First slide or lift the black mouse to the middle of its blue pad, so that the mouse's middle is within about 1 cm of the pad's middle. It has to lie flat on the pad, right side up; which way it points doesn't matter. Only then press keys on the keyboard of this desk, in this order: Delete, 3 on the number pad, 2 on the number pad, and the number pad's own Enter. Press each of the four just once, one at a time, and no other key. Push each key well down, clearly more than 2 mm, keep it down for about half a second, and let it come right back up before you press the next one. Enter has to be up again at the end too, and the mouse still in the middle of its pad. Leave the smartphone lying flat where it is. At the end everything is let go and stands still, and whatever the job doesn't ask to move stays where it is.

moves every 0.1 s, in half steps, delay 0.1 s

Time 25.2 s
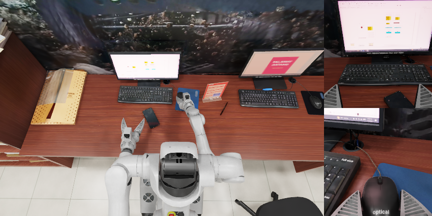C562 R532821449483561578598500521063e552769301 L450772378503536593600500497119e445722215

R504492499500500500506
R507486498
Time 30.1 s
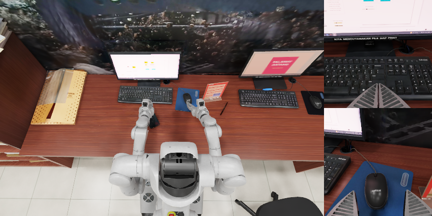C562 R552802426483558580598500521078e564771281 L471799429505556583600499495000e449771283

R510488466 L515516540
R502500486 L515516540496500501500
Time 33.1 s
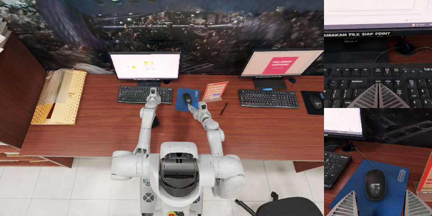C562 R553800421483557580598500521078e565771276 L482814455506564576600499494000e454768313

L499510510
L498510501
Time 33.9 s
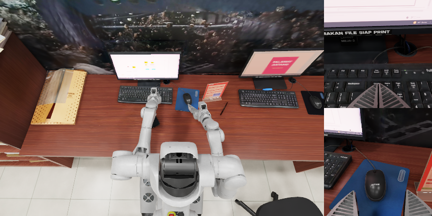C562 R553800421483557580598500521078e565771276 L483817458506564577600498494000e454768314

L492504498
L494492500
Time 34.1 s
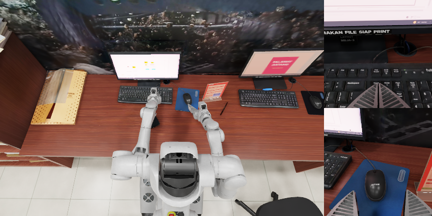C562 R553800421483557580598500521078e565771276 L483817458506564577600498494000e453768314

L494482505
L512478495
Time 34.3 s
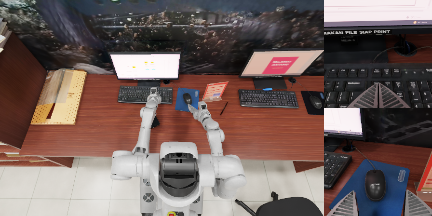C562 R553800421483557580598500521078e565771276 L482817458506564577600498494000e453768315

L530478484
L550486473
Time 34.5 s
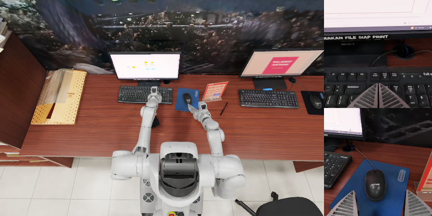C562 R553800421483557580598500521078e565771276 L484814458506563577600498494000e454767315

L558496467
L551500469
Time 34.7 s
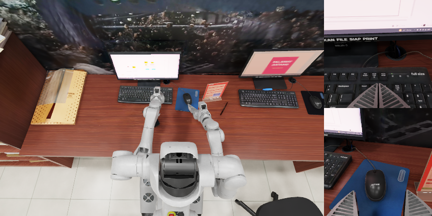C562 R553800421483557580598500521078e565771276 L490812455506563577600498494000e457768314

L551506469e519502491
L555510469e519500491
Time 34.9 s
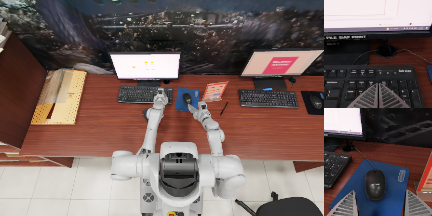C562 R553800421483557580598500521078e565771276 L495811453506563577600498494000e460768313

L540508479
L530512484
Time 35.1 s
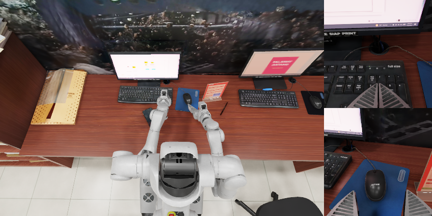C562 R553800421483557580598500521078e565771276 L501812450506564577600499494000e462768311

L530514484
L520516489
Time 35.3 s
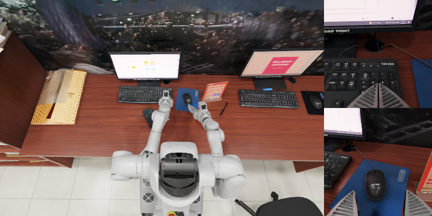C562 R553800421483557580598500521078e565771276 L505813448506564577600498494000e464768310

L508518494e488500507
L499516498e480500511
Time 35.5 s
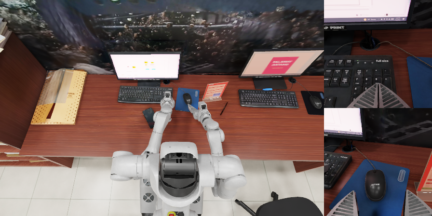C562 R553800421483557580598500521078e565771276 L507814448506564577600498493000e465768310

L491514503
L495512503
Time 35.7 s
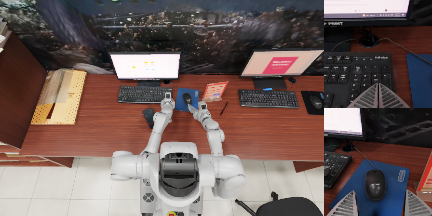C562 R553800421483557580598500521078e565771276 L507816447506564576600498494000e462768310

L499510498
L499508496
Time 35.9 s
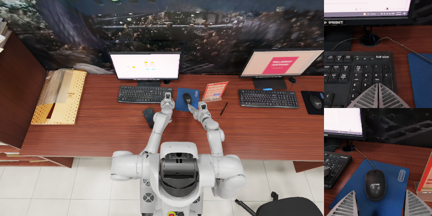C562 R553800421483557580598500521078e565771276 L507817447506564577600498494000e462768310

L497508495e484500506
L497508495e483500507
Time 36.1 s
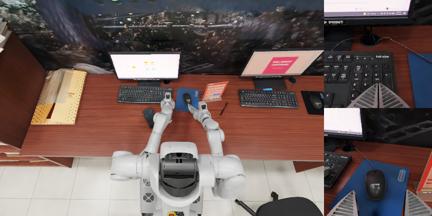C562 R553800421483557580598500521078e565771276 L507818447506564577600498494000e461769310

L492506500
L492504500
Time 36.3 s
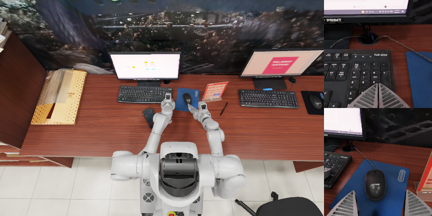C562 R553800421483557580598500521078e565771276 L508818446506564577600498494000e460769310

L492504500
L493494502
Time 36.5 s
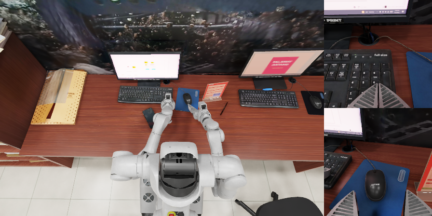C562 R553800421483557580598500521078e565771276 L508818447506564577600498494000e460769311

L494482505
L484478504
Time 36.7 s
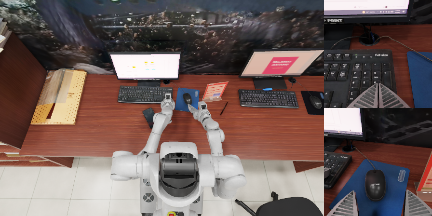C562 R553800421483557580598500521078e565771276 L507818447506564577600498494000e460769311

L474482503
L475496501e474498509
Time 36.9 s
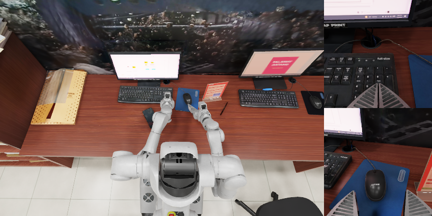C562 R553800421483557580598500521078e565771276 L505815447505564577600499494000e459768311

L481508501e474498509
L482510505
